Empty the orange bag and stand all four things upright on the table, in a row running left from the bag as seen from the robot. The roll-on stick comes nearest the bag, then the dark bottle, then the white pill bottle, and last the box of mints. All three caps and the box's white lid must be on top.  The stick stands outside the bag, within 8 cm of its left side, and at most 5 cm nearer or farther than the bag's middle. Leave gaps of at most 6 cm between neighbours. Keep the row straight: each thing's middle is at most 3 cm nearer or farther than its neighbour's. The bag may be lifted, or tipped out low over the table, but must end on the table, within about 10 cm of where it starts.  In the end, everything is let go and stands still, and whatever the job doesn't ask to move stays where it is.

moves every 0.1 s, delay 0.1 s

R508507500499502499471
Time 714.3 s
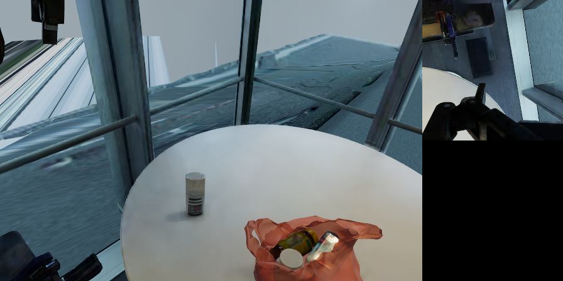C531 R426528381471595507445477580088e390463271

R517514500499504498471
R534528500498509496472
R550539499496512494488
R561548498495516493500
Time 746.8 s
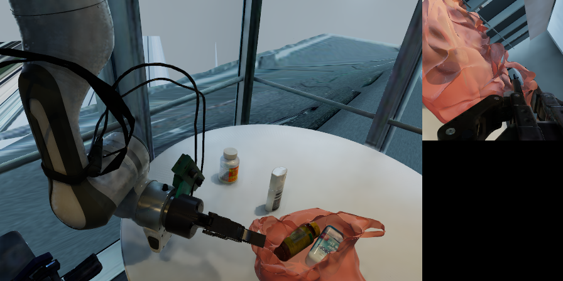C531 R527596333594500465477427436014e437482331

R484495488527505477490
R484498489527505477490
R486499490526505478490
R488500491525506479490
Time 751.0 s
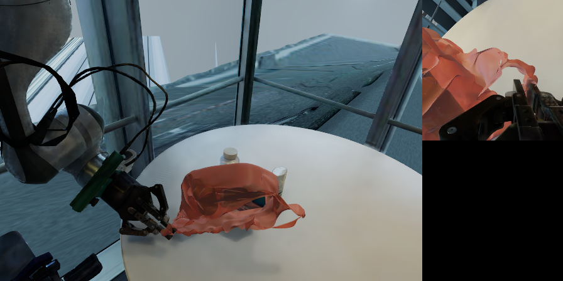C531 R484618354580543459441567455011e429480333

R475495522534509509490
R482493521533512505490
R486493519532514503490
R493492517528515500490
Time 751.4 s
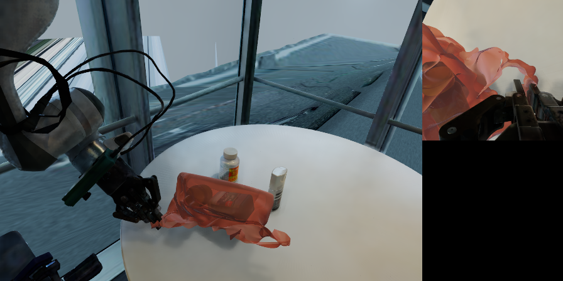C531 R478619362571562467432572489011e426474326

R497493516526514499490
R502494515522513497490
R506495516520513496490
R511495517518512495490
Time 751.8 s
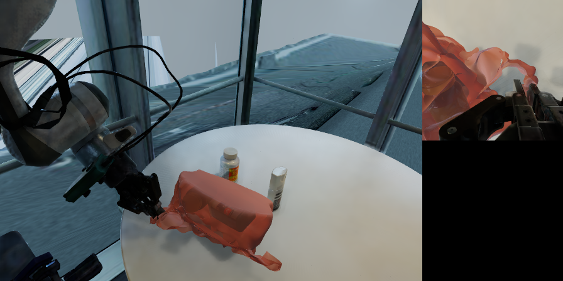C531 R478619365568568472435573520011e426473323

R515497518517512494490
R516500518516511492490
R516504518514511491490
R514505518512509490490
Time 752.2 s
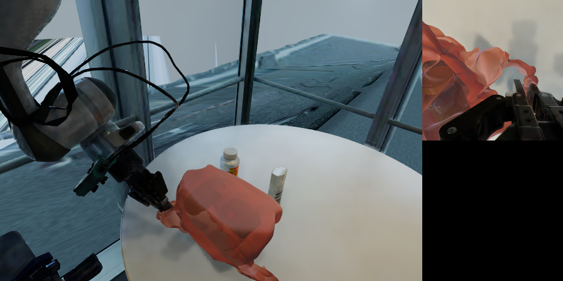C531 R483618369568567472448572546011e427474324

R514505519511507488490
R512504519510505486490
R511502519509505484490
R509500519508504484490
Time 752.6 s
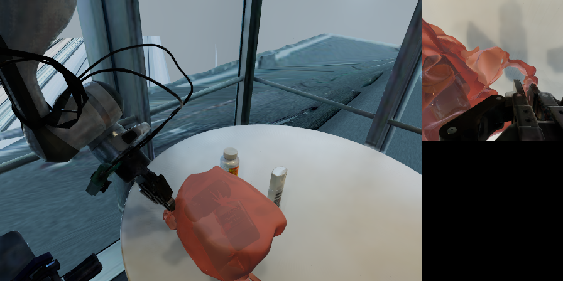C531 R486619371571563470461571559011e429476328

R508499519507503484490
R506488516504500489490
R505477513500496494490
R502466509497492501490
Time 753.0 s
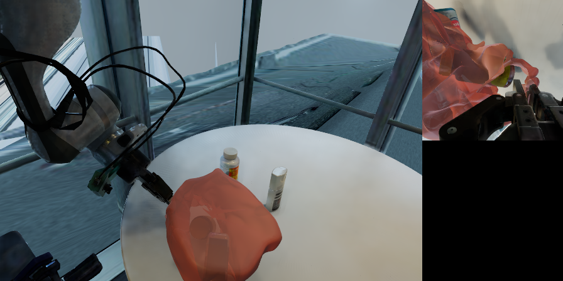C531 R487619373577556468476571567011e429479332

R498456504494490506490
R495450500492488509490
R491448495492487512490
R490455492493488511490
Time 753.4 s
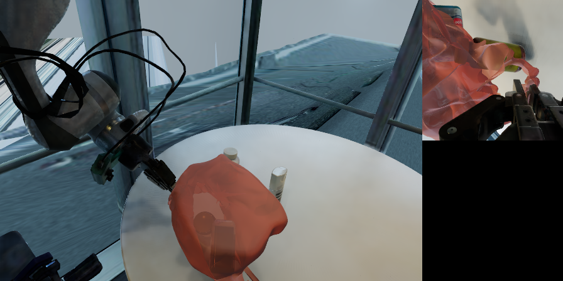C531 R488608376576558469470572562011e425474326

R490462491494489510490
R490475492495491507490
R491486495496492505490
R492494497497494504490
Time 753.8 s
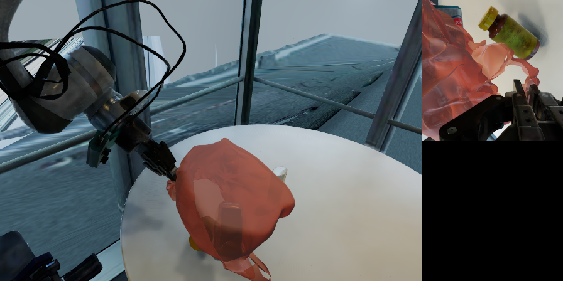C531 R488599374574561471463573558011e421469318

R492498499498494504490
R493499500498494504490
R494498501498494504490
R496496500498495502490
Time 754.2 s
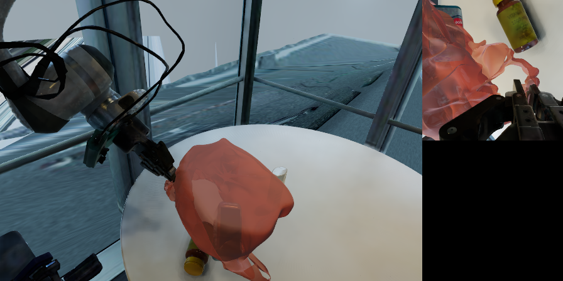C531 R487600373573562471461572556011e420468317

R497494500499497501490
R498495500
R499497500
hold
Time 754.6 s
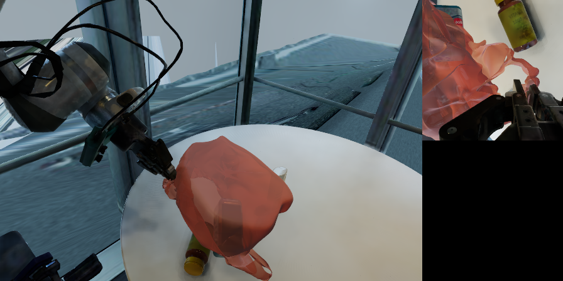C531 R486598373573563473458573554011e419467315

hold
R501502500
R501502501
R501502501
R500502501
R500502501
R500502501
R500502501
R500502501
R500502501
R500502501
R500502501
R500502501
R501502502
R501501502
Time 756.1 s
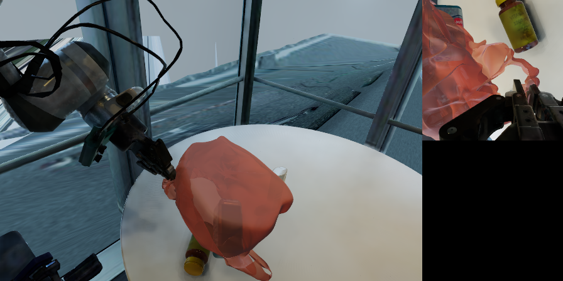C531 R486598373573563473457573554011e418467315

R501500502
R501500502
hold
hold
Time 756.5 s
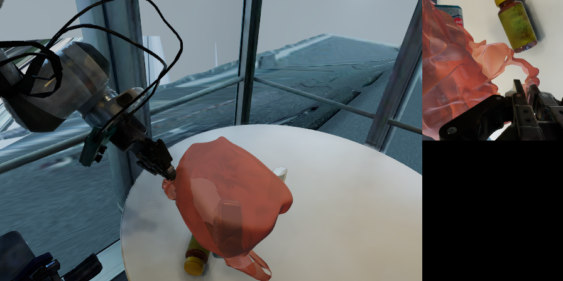C531 R486599373573563473457573554011e419467315

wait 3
R495500510
R490501520
R481502537
R474503549
R470503557499501498490
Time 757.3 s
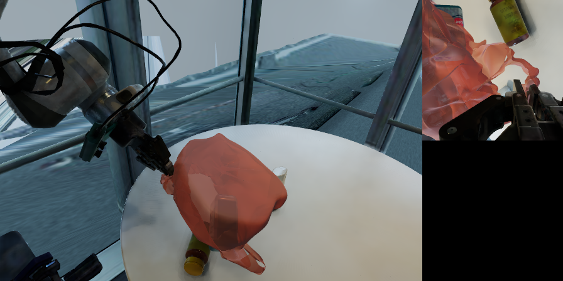C531 R482599381572564474457571555011e419469319

R469505560
R470506561499501498490
R471507560499502498490
R472506559499502497490
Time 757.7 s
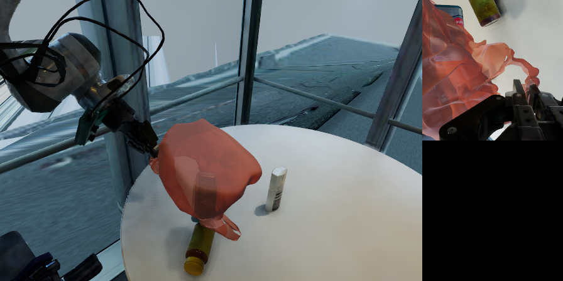C531 R473600397573563475457572555011e420474328

R472506559499502497490
R474508557500503496490
R476510555501504496490
R482515548502505494490
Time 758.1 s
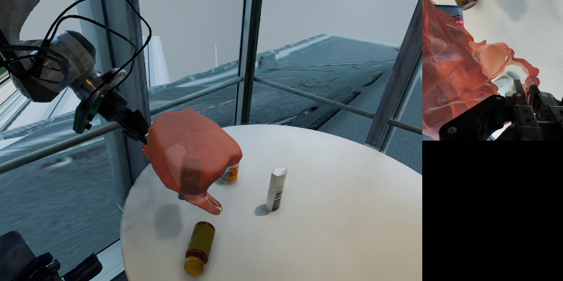C531 R465601414574562474459572555011e420482340

R487519541503506491490
R495525533504507488490
R501529528505508485490
R507525524506507482490
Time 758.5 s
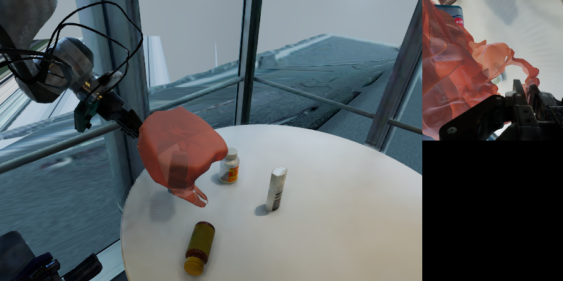C531 R460608425576559472466572560011e418494350

R510520522506506480490
R511512518505504479490
R511504516505503479490
R511499514505502479490
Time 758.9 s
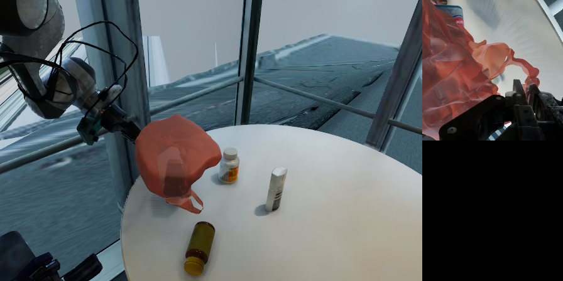C531 R461616429581548468482573566011e414506359

R511496513505501479490
R511495512504501479490
R510495511504501479490
R510495511504501479490
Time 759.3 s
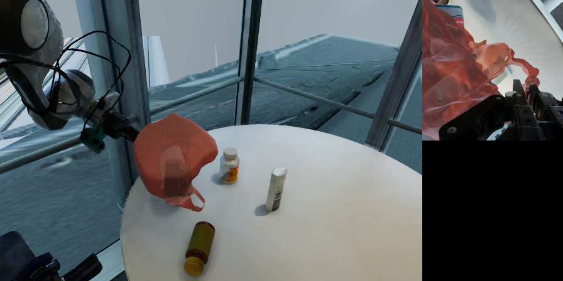C531 R464617430588534466499572569011e410516363

R509496511504501479490
R508495511504500481490
R507495511503500483490
R506493511502499487490
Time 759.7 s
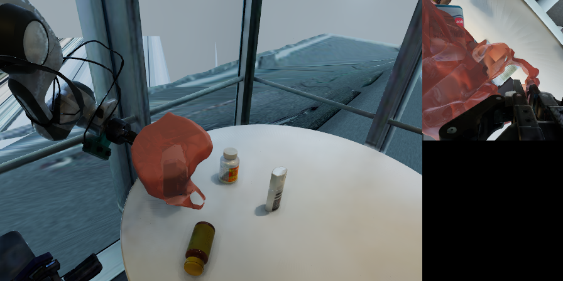C531 R466619431591522464511569571011e407524366

R505491510501498491490
R504490509501498493490
R503489508501498494490
R502489507501497494490
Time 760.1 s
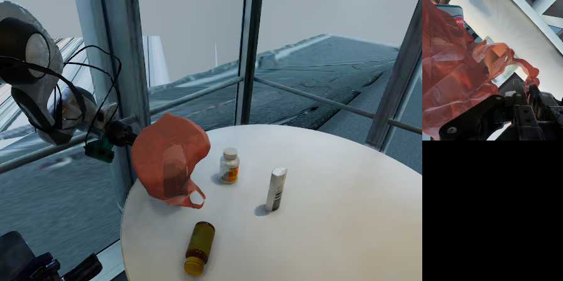C531 R467619431591519464514568572011e406528367

R502490506501497495490
R501493505500498496490
R500495502500499497490
R500498501
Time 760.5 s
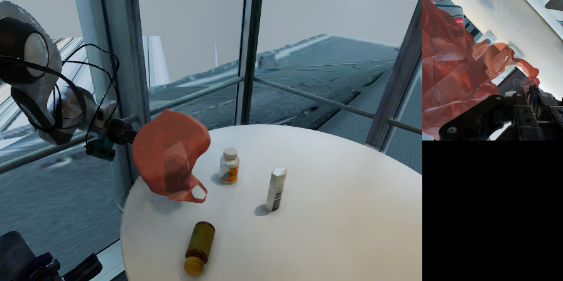C531 R467617433593516465516567572011e405528367

hold
hold
hold
hold
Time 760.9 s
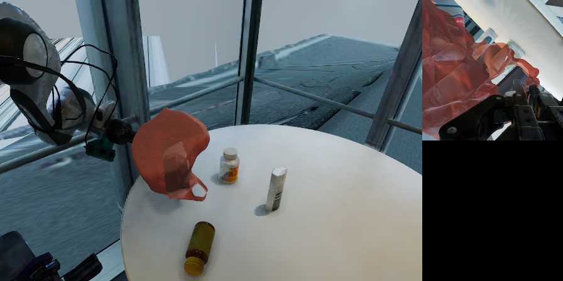C531 R467617433593515466516567572011e405529367

hold
hold
hold
hold
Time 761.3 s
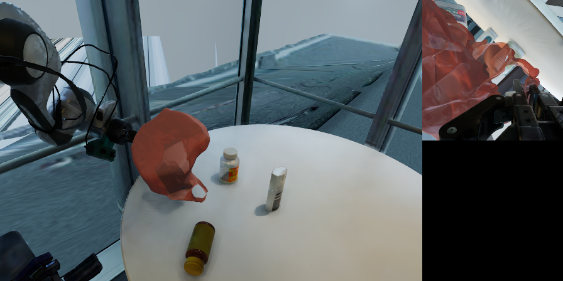C531 R467616433593515466516567572011e405529367

hold
R498498493497498504490
R496496486495496508490
R491490472490491516490
R486484459485488523490
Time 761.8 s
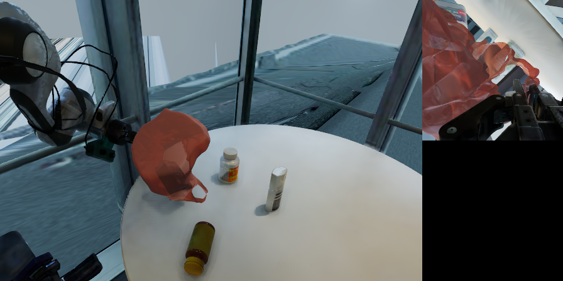C531 R467617432593516467514569571011e405526366

R482475445481485529490
R480468435480483532490
R480466427478480534490
R480466422477478535490
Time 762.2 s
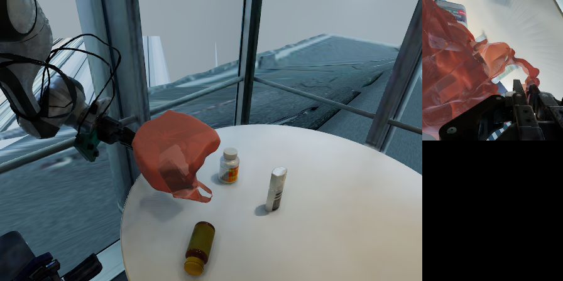C531 R462614424591533475487580559011e409506358

R481467420476476534490
R481468420477475533490
R482469424477473531490
R483469428478472530490
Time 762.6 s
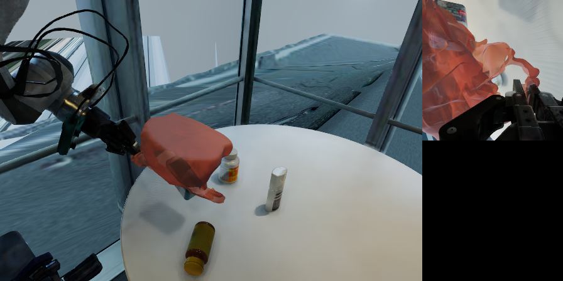C531 R458607408581557485449580531011e413480338

R485469432477471527490
R486470436477470524490
R488472442474469518490
R490475448472468513490
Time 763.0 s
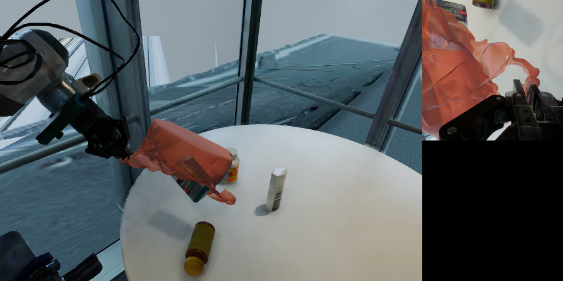C531 R455599392567574490425566492011e411466316

R493479456470468506490
R495483462470468501490
R498486466469468498490
R499487468468467496490
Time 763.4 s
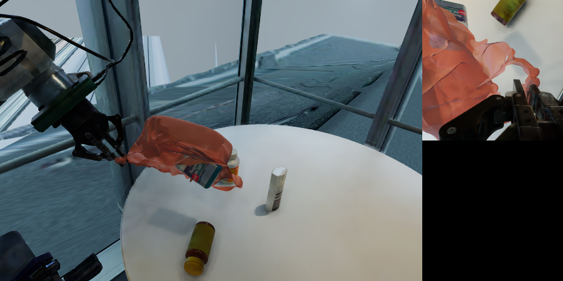C531 R455594380566574487434549443011e405462303

R502484471467467492490
R504480473467468488490
R506475478470475480490
R507472484473482473490
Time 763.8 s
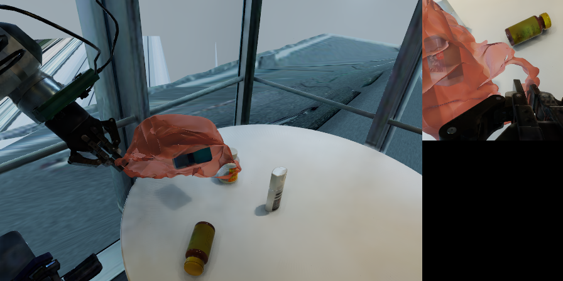C531 R457591375575564485457531415011e404462302

R508471491478491466490
R508475499482497462490
R508481506487501462490
R508488511490503463490
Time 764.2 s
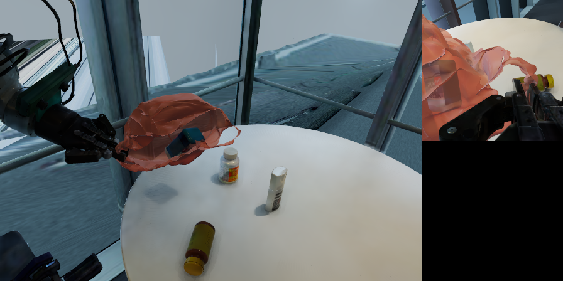C531 R461579371594529482476521405011e403465310

R508493511492504466490
R508494510492504468490
R508494508494504472490
R507492506494504474490
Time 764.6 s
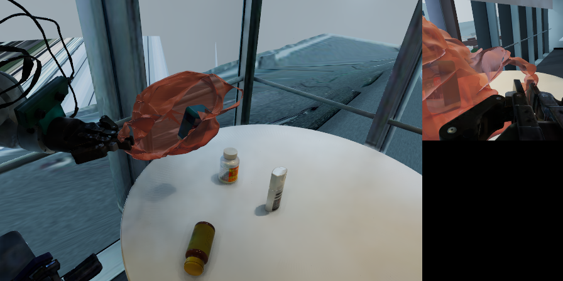C531 R463574373597492478480519404011e408476333

R506491504496503478490
R504490503496502480490
R503491502498501485490
R502492501498501488490
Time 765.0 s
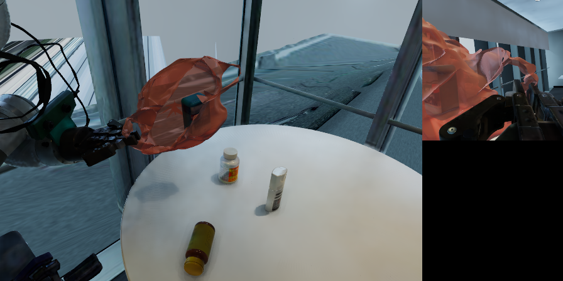C531 R465572375592468476481517403011e410487346

R501494500499500492490
R500496498500500496490
R500497497
R500497497
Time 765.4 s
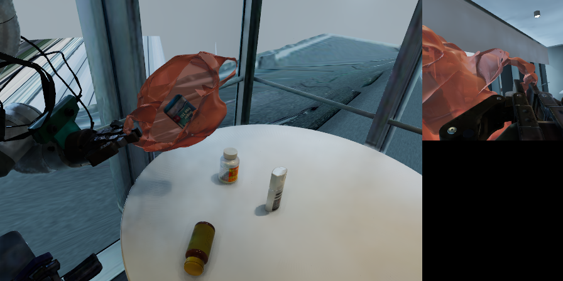C531 R466571376589461476481517403011e410491350

R500497496
R500497496
R500497496
R500498496
R500498496
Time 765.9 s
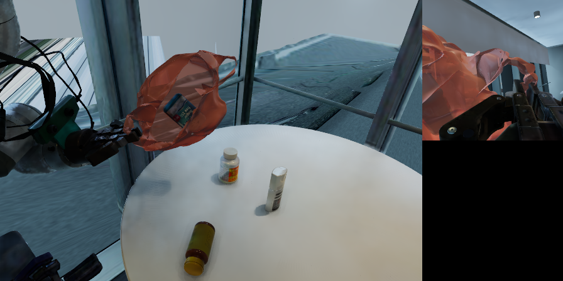C531 R466570376588460476481518403011e410491350

R500498496
R500498496
R500498497
R500498498
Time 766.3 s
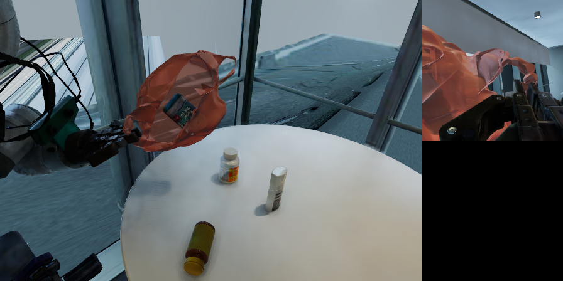C531 R466571376588460476482518403011e409491350

R500498499
hold
hold
hold
